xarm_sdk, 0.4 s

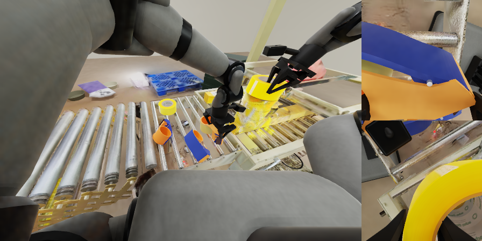R 409 -267 286, 6 34 -94, 97 -24 -3, 27. L 354 -103 117, -4 -14 -99, -94 -34 9, 83. Base. Camera 60 61 452, 72 -2 -69, 0 -100 2
right.set_servo_cartesian([408.6, -267.0, 286.2, -178.3, -20.0, 75.8])
right.set_gripper_position(255)
left.set_servo_cartesian([354.3, -103.4, 117.1, 175.1, -6.8, -69.6])
left.set_gripper_position(787)
base.move(0.0, 0.0, 0.0)

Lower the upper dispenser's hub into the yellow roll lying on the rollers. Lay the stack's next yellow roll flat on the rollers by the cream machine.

right.set_servo_cartesian([408.4, -266.9, 293.6, -178.3, -20.0, 75.9])
right.set_gripper_position(0)
left.set_servo_cartesian([362.8, -100.1, 136.1, 173.6, -9.0, -69.0])
left.set_gripper_position(402)
base.move(0.1, 0.1, 0.0)
